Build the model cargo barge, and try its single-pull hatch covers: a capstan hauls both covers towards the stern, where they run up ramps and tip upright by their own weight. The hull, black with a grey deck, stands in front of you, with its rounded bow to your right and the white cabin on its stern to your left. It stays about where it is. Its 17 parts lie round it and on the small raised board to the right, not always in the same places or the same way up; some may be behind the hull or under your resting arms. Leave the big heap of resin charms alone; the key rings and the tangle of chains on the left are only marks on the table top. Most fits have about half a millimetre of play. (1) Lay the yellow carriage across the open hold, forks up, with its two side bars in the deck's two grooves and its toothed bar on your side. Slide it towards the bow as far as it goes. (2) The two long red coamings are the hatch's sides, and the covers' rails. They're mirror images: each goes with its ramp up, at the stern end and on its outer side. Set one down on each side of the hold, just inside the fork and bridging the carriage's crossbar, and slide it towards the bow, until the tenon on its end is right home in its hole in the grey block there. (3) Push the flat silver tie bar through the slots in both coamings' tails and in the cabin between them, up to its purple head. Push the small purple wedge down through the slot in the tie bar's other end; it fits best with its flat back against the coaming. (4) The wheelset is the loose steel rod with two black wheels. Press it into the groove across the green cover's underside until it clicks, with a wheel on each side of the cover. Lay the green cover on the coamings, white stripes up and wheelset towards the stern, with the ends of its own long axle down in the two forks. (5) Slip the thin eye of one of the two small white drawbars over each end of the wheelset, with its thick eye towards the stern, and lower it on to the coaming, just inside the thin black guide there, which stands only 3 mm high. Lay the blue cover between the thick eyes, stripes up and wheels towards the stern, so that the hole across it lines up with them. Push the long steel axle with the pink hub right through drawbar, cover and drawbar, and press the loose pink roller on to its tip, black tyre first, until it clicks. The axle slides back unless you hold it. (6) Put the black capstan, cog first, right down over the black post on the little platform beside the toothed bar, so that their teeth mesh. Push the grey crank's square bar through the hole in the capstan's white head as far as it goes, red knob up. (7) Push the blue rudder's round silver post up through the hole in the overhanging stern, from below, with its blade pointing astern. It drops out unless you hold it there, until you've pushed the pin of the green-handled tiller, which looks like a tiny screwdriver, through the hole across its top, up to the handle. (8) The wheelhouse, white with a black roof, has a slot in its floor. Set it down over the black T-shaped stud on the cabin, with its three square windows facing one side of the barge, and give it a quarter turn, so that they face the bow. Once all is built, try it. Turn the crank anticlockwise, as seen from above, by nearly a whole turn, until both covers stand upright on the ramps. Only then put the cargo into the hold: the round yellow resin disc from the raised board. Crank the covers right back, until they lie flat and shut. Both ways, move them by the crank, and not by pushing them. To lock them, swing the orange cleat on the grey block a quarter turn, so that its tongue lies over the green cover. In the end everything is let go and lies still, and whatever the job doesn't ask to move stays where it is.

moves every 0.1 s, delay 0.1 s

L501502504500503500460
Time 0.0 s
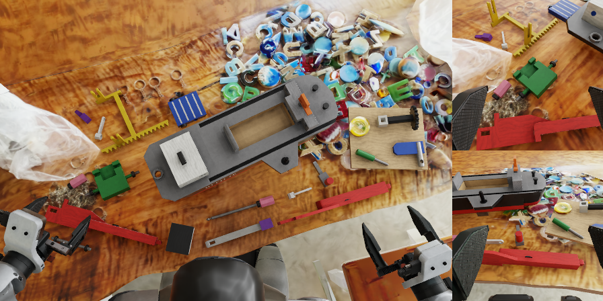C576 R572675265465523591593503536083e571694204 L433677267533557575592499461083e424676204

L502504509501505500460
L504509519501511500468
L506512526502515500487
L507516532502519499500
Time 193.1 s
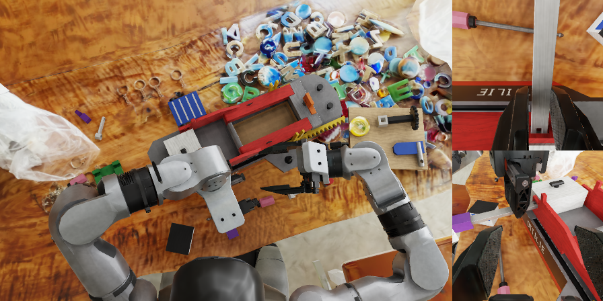C576 R517677283403525495495500600059e580663242 L498690275503600491409499459014e455635261

L498500508
L498500508
L498500508
L499500506e502496498
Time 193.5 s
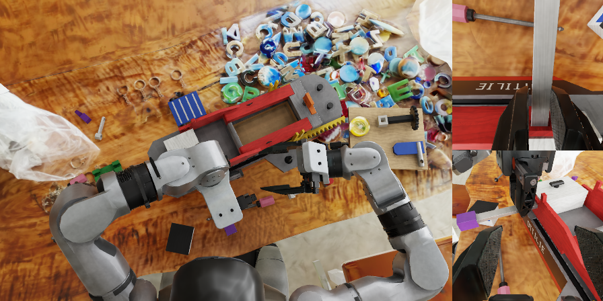C576 R517677283403525495495500600059e580663242 L497690277502600491409498459014e455635261

L500500504e502496497
hold
hold
hold
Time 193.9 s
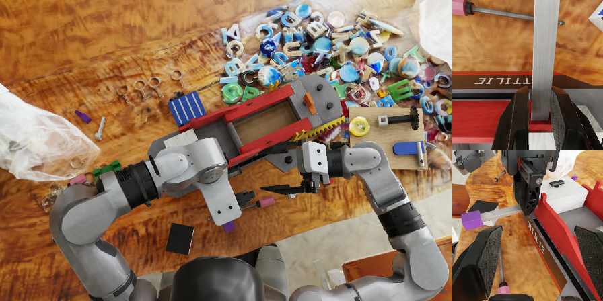C576 R517677283403525495495500600059e580663242 L497690278502600492409498459014e455635261

hold
R499502495502500501460 L501500500
R499503490505500502460 L500501500
R498503485507499504460 L500501500500500500516
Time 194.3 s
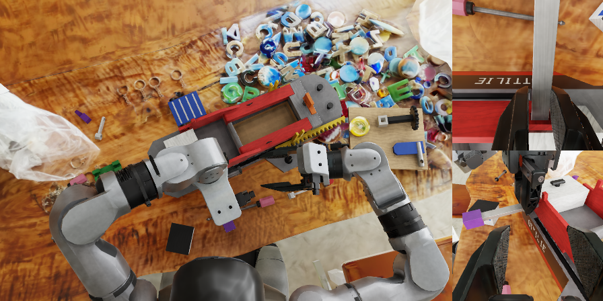C576 R517679281403524495495499600026e580663240 L497690278502600492409499459014e455635261

R497502484509498505474 L500501500500500500516
R496502484509498505488 L499500499500500501513
R496502483509498505500 L498500499
R497501487507498503500 L498500499
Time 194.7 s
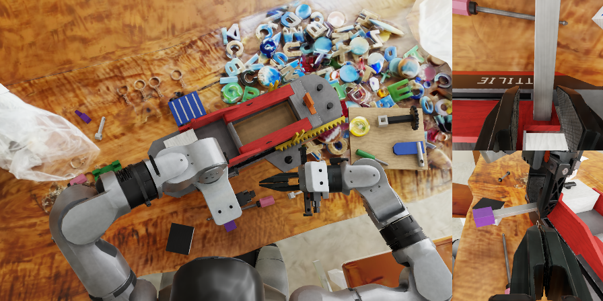C576 R517680276402519496494490599000e582663236 L497690278503600492409500458029e455635261

R497502487508498503500 L498499499
R497503486508499504500 L498499499e504494496
R497505483508499504500 L499498499e504494496
R497504483508498504500 L500498499
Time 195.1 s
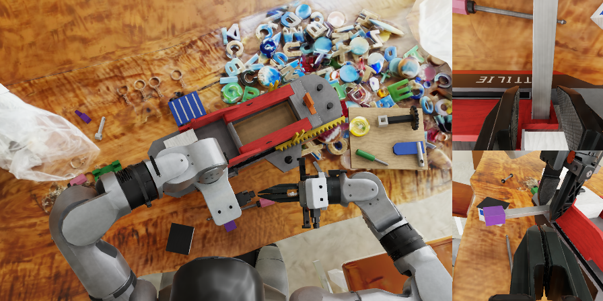C576 R516681271401516497494481598000e582662233 L497690278502600493409499459029e456634260

R497505484508498504500
R498506483507498504500 L499496500
R498506482507498504500 L499494500
R498506482507498504500 L499492500
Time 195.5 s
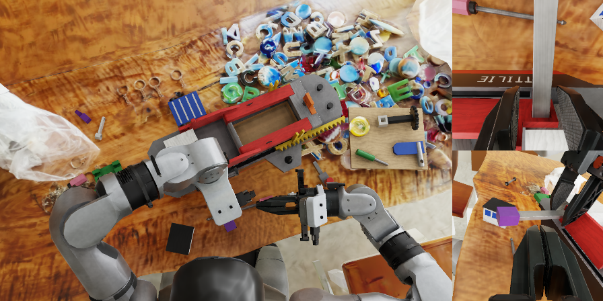C576 R515683266401511496493471596000e583662230 L497689278503600493409499459029e456633259

R497506482508499504500 L500491500
R498506483507499504500 L500491500
R497505481507498504500 L499490501
R497505481507498504500 L498489500500499499500e501493494
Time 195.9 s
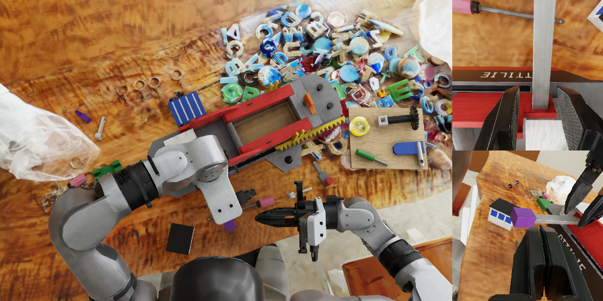C576 R515684261400507496494462592000e583663228 L497687278502600493409499459029e456632258

R497506480507498505500 L498488500e500492492
R497506480506498505500 L497489500499497499500
R497506483505498504500 L497492500498497499500
R495506486504498503500 L493492499499494497500
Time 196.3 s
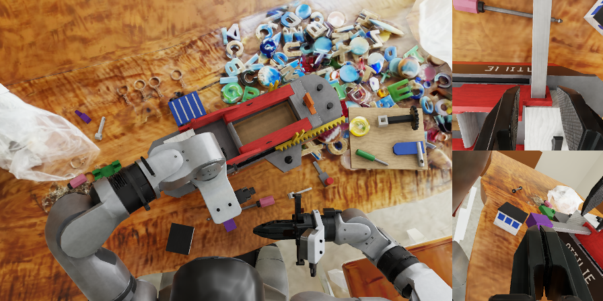C576 R514686255400503495494453588000e583665227 L497683279504600493410501457029e455630256

R493506488504498503500 L490492498499492496500
R492507488504499503500e501515495 L488494497499490496500
R494505490503499502500e500512494 L491498497499493498500
R495502495 L491499497499493497500
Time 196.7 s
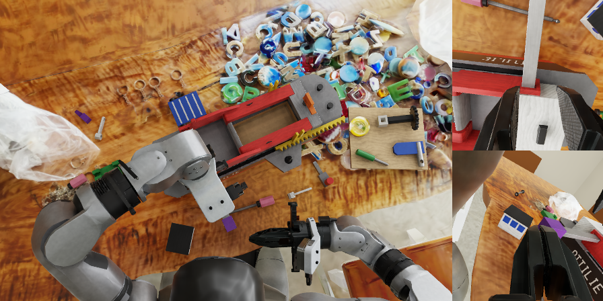C576 R512688252400500495496449586000e583668226 L493680278509599494415505448029e451630254

R495501498 L491500497499493497500
R494502498 L491499496499492496500e490497489
R494502498 L492500496499493497500e492497490
R495501498 L492501496498493497500
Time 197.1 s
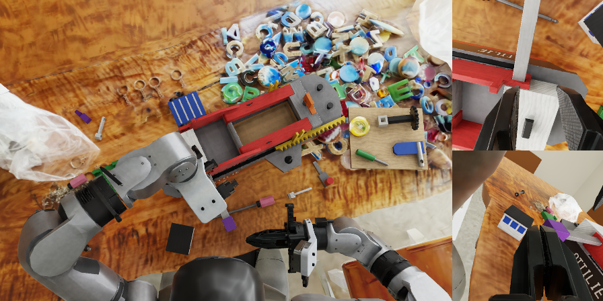C576 R511688253400500494495447585000e583670226 L490679278515599496420510441029e448629251

R496501498 L493503497497494498500
R497501498 L494502497498495499500
R498501498 L494501498499496498500
R498501497 L494500498499496498500
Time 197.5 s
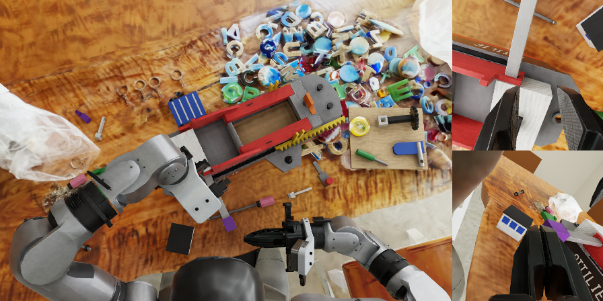C576 R510688253400500494495447585000e583670226 L488679277518598496424511436029e445630248

R498501497 L494501498499496498500
R498501497 L495501498499496499500
R498501497 L495501497499496499500
R498501497 L495501497499495499500
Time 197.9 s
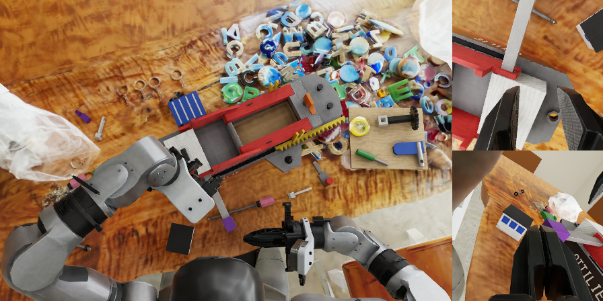C576 R510688253400500494495447585000e583670226 L486678277522598497428514432029e442630247

R498501497 L495501497499495498500
R498501497 L496501498499497499500
R499501497 L496501498499497499500
R499500497 L496501498499497499500
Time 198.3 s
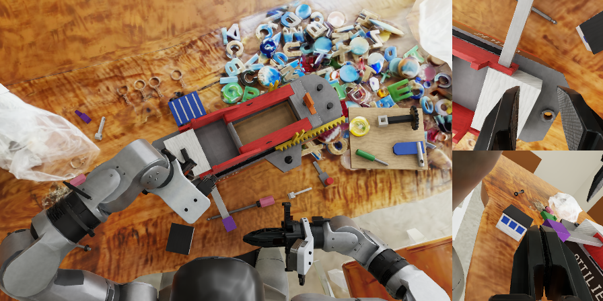C576 R510688253400500494495447585000e583671226 L485678277524597498432516429029e440631245

R499500497 L495501497499496498500
R499500497 L495501497498497499500
R499500497 L497502498
R499500497 L498502498e497504503
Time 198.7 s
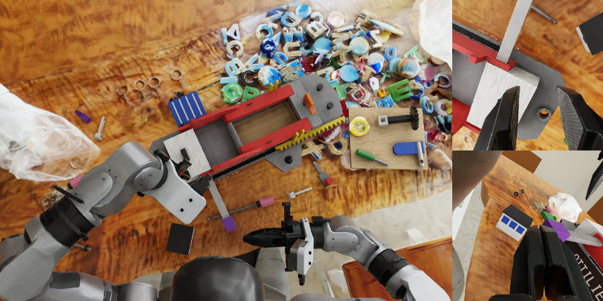C576 R510688253400500494495447585000e583671226 L484678276527596499435517426029e439632244

R499500497 L499502498e497504503
R499501498
hold
hold
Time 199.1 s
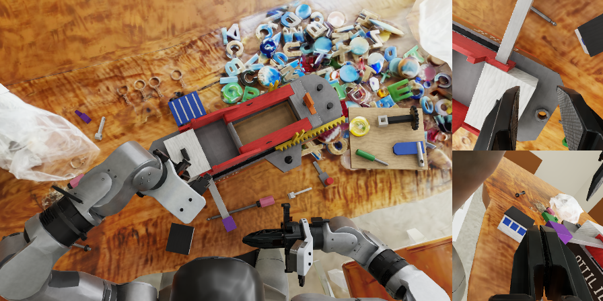C576 R509688252400500494495448585000e583671226 L484678276527596498436517425029e438633244

L499502499
hold
hold
hold
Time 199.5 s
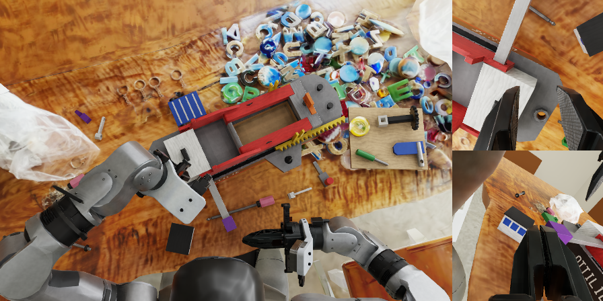C576 R509688252400500494495448585000e583671226 L484678276526596497435516425029e438633244

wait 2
R498500500
R496501501
R493502503
R490502505
R490502507
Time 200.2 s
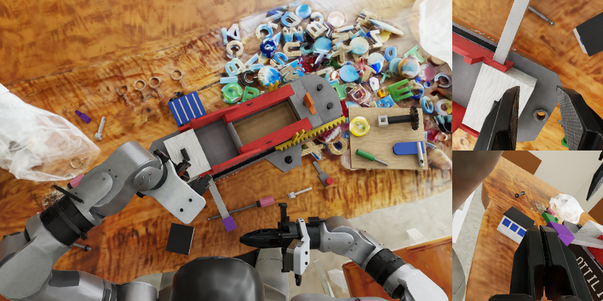C576 R507689253400499494495448585000e583673227 L484678276526596497435516425029e438633244

R492502507
R495502506
R498501505
R497500507
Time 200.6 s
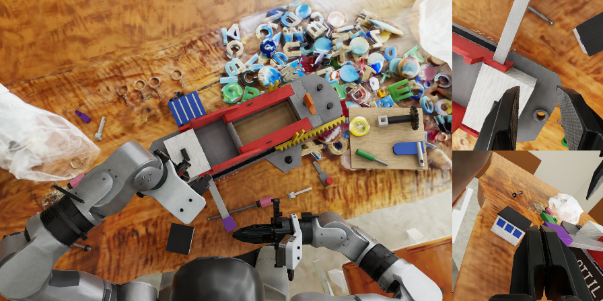C576 R505689255400499494495448585000e582676229 L484678276526596497435516425029e438633244

R496500511
R495500513
R496501516
R496501518
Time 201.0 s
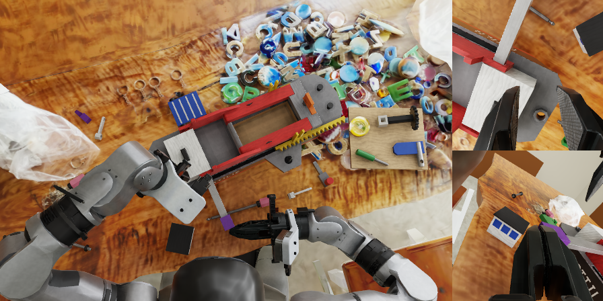C576 R503689257400499491493447585000e581678231 L484678276526596497435516425029e438633244

R496501517
R496501518
R495500515
R495500515
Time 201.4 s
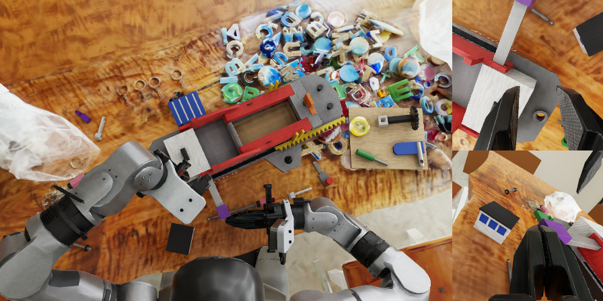C576 R501689262400499493495448585000e580680235 L484678276526596497435516425029e438633244

R496500515
R496499515
R496499514
R497499510
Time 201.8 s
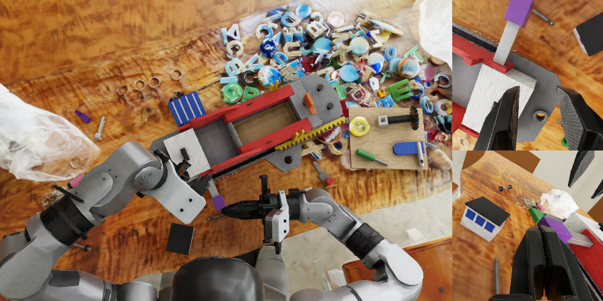C576 R499690267400499493495449586000e578682238 L484678276526596497435516425029e438633245

R498498509
R498498510
R497497510e495507505
R497498510
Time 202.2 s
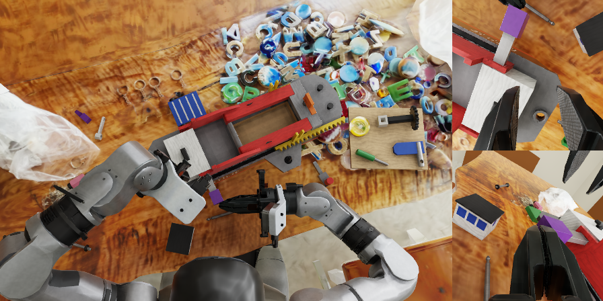C576 R498690269400500493494450586000e577684239 L484678276526596497435516425029e438633245

R498496510
R499497510
R498496509
R499496507
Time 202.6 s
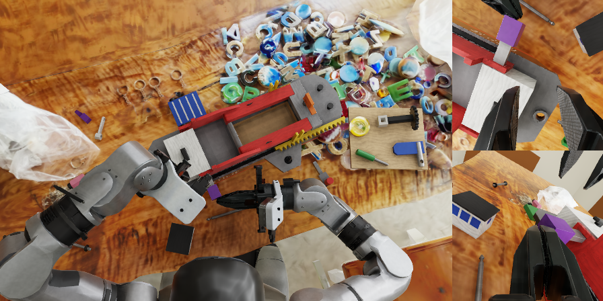C576 R497690271400500494494450586000e575685241 L484678276526596497435516425029e438633245

R499495507
R499495507
R498495507
R499496507
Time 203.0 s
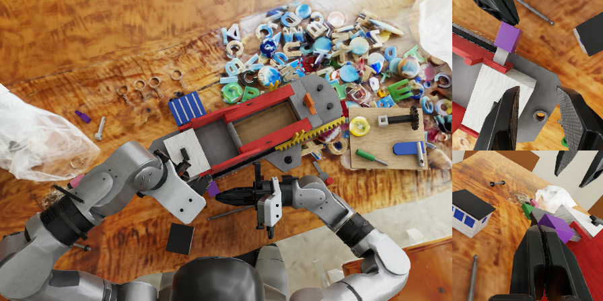C576 R497690273400500494495450586000e574686242 L484678276526596497435516426029e438633245

R499496507
R499496507
R498496507
R498496506
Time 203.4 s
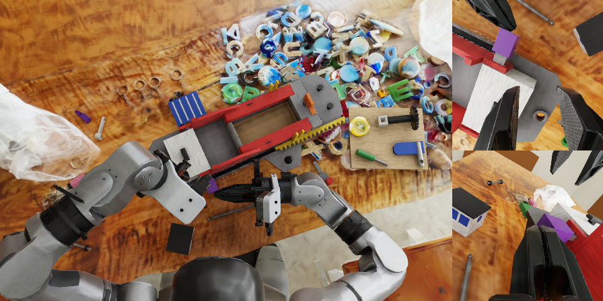C576 R496690274400500494495449586000e574686243 L484678276526596497435516426029e438633245

R499496506
R499496506
R499496506
R498496506
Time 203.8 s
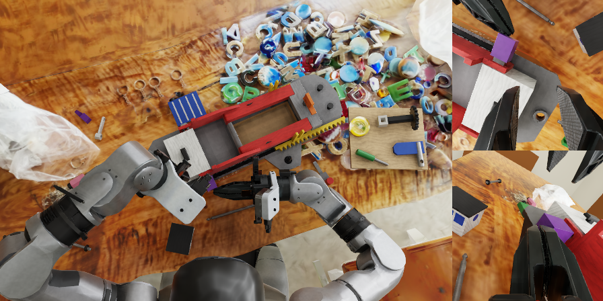C576 R496690275400500494495450586000e573687244 L484678276526596497435516426029e438633245

R499495504
R500495503
R500496503
R500495502
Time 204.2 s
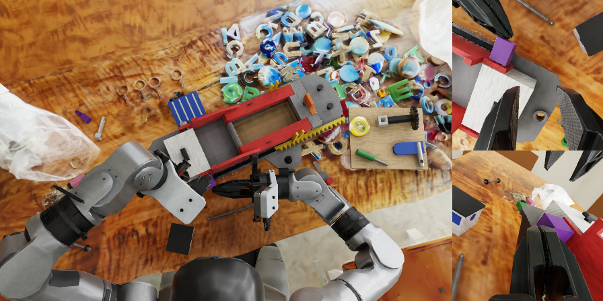C576 R495690276400500494495450586000e573687244 L484678276526596497435516426029e438633245

R500495502
R500495502
R500495502
R500495502
R500496502
R501496502
R501496502
R501497502
R500497502
R500497502
R500496502
R500496502
R500496501
R500497501
R501497500
R501498499
R504498496
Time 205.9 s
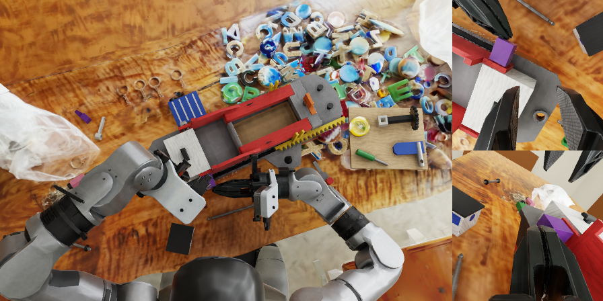C576 R495690276400500494495450586000e573686244 L484678276526596497435516426029e438633245

R506498495
R507497495501500500500
R505496496
R505495497
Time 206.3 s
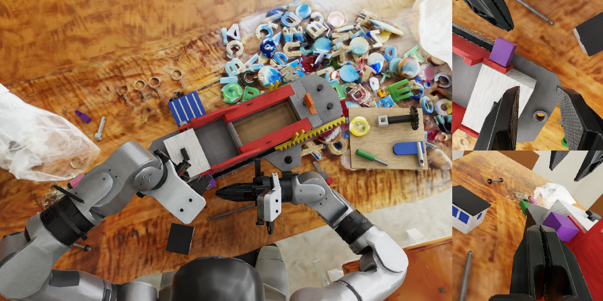C576 R497691274400501494494450587000e574686242 L484678276526596497435516426029e438633245

R505494498
R506494499
R506495499
R505495499
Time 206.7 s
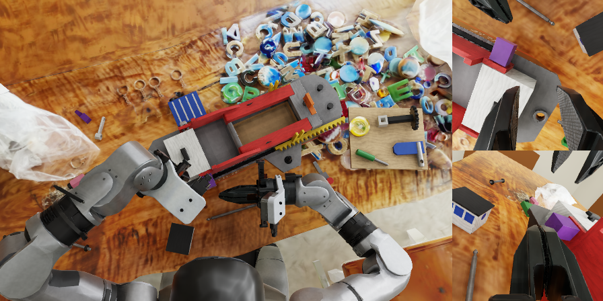C576 R499690273400501494494450587000e575685241 L484678276526596497435516426029e438633245

R505495499
R505495498
R505495499
R505495499
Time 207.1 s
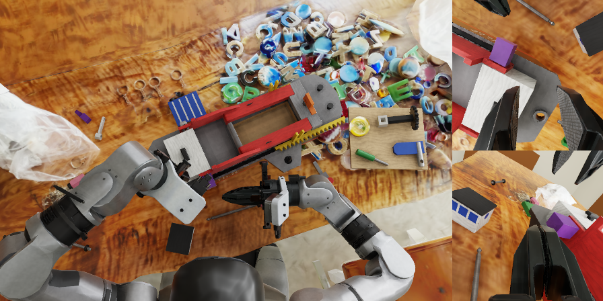C576 R500690272400501494494450587000e576684240 L484678276526596497435516426029e438633245

R505495499
R505495499
R505495499
R505495499
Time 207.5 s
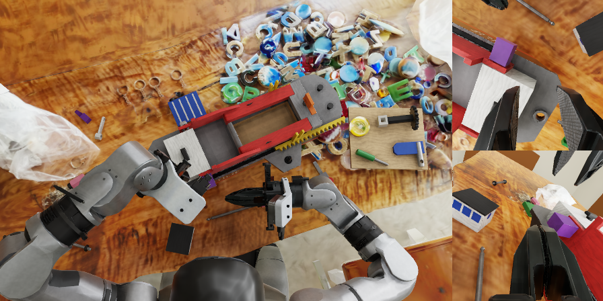C576 R502689272400501494494450587000e577683239 L484678276526596497435516426029e438633245

R504495500
R503496500
R502496500
R502497501
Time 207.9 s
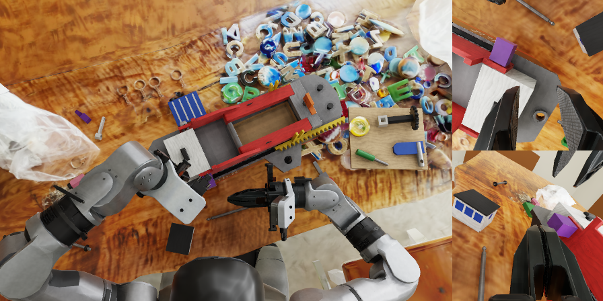C576 R503689271400501494494450587000e577683239 L484678276526596497435516426029e438633245

R501497501
R501497501
R501497501
R501497501
R501497501
R501497501
R501497501
R501497501
R500498501
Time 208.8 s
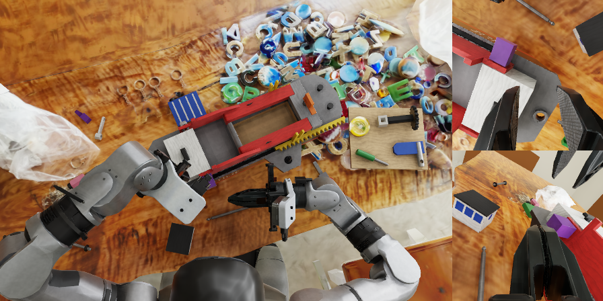C576 R503688271400500494495449586000e577683239 L484678276526596497435516426029e438633245

hold
L495496504502500502515
L489493508503499504515
L479490517506499508508
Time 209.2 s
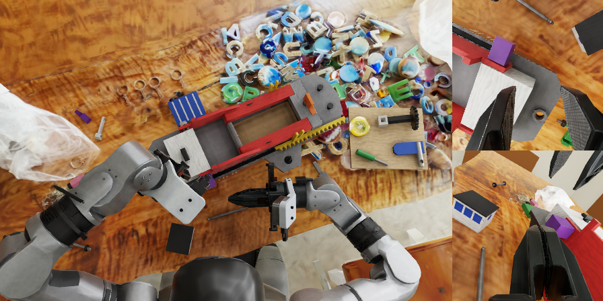C576 R503688271400500494495449586000e578683239 L482678277524597498435515426043e438633244

L471489523508498511500
L473491521507498510500
L471494522507498511500
L469497524508499512500
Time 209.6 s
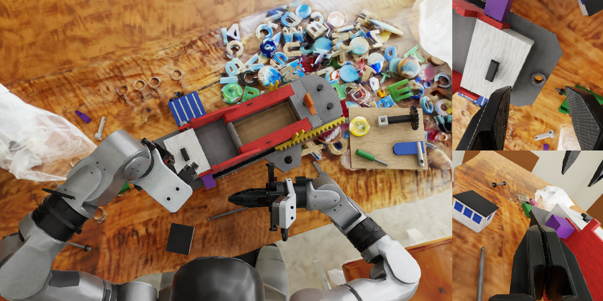C576 R503688271400500494495449586000e577683239 L474675283512599506434513426044e438633245

L469499524508499512500
L468502524508499513500
L467505524508498513500
L468506523507498513500
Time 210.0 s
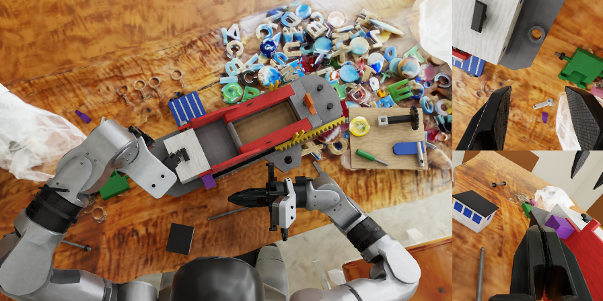C576 R503688271400500494495449586000e577683239 L463676291497599515433509426044e438634246

L468508524508498512500
L467510525508499512500
L468511525508499512500
L468513524508498512500
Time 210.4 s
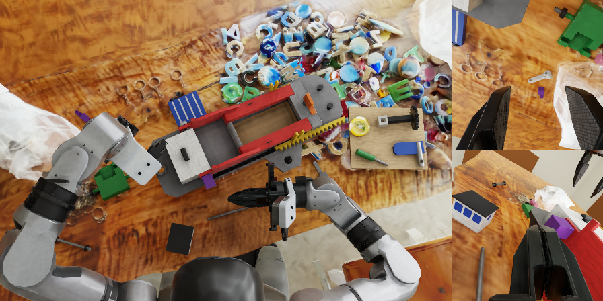C576 R503688271400500494495449586000e577683239 L452680299483596523433506426044e438635248

L469515524509498513500
L468517525509499513500
L469519525509499512500e496515510
L469519524508498511500e495517511
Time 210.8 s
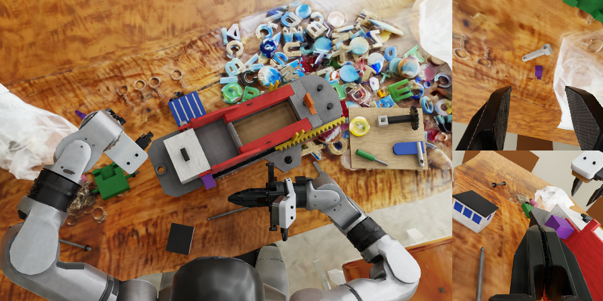C576 R503688271400500494495449586000e577683239 L442687306469591529433501425044e438638251

L474515523509499510500
L484505519509500507500
L488507515507500506500
L489509512505499504500
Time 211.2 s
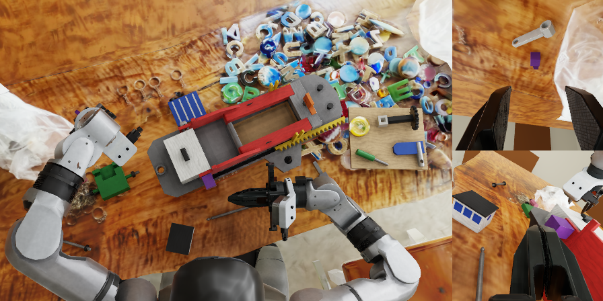C576 R503688271400500494495449586000e577683239 L435693312461585535434501425044e437643254

L488511510503499504500
L489508509503499503500
L491506507503500503500e497509503
L493504506503500502500e497508502
